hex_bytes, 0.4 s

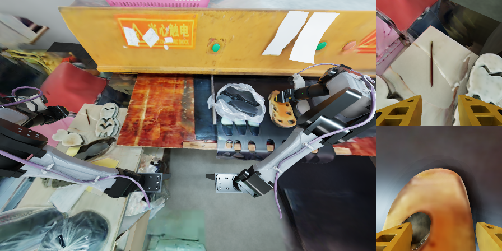R 550 502 396, -12 88 46, 98 3 20, 58. L -680 485 284, -34 71 61, 87 -2 50, 30. Camera 704, 0 92 40, 100 0 0

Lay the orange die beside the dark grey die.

8AC7594EE7EA81C80260B800800800800800800AE7
